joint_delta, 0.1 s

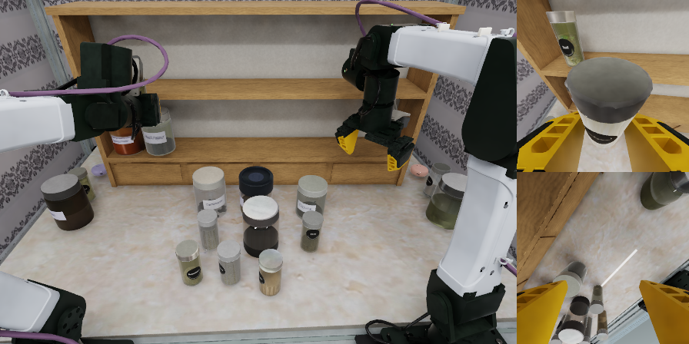R joints 12 99 95 -83 7 63, 319 -257 187, 7 -12 -99, -77 -64 2, 93. L joints -16 68 53 -7 -23 -8, 386 244 283, 94 10 -33, 10 -99 -3, 43. Camera -229 12 530, 82 -3 -57, -4 -100 0

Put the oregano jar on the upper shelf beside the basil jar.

L459566682368357444457
